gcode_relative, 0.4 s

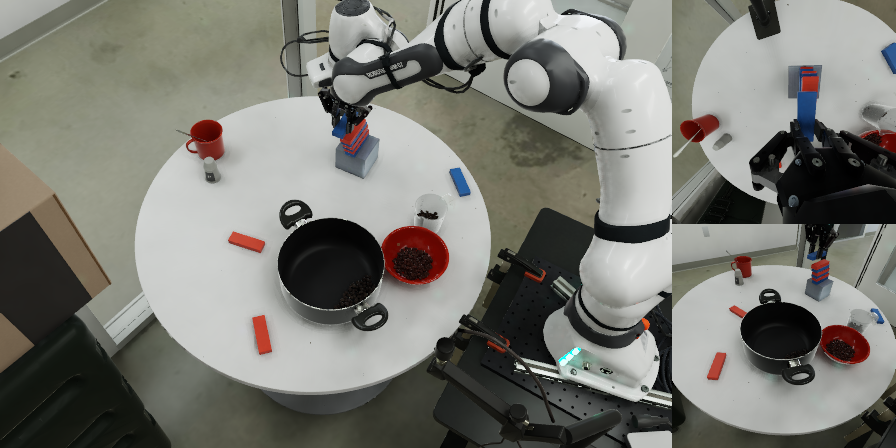R 684 -187 209, 6 -1 -100, -100 -7 -6, 29. Camera 170 679 1243, 30 -48 -82, -85 -53 1

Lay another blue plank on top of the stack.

G91 G1 X-4.1 Y-14.9 Z-6.6 A0.0 B0.0 C0.0 S0.2
